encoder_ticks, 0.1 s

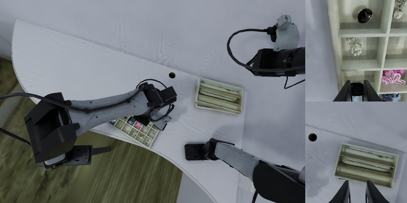R joints -14 76 98 -84 -5 -11, 268 -359 313, 47 -2 -88, -3 -100 1, 19. L joints -64 119 88 -62 0 57, 164 -28 41, -2 5 -100, -85 52 4, 14. Camera 43 -16 668, 29 -8 -95, -2 -100 7
1891,2915,3159,1089,1991,1924,19,1314,3399,3049,1341,2044,2698,14

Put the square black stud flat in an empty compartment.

1891,2915,3159,1089,1991,1924,19,1314,3365,3026,1360,2048,2698,10
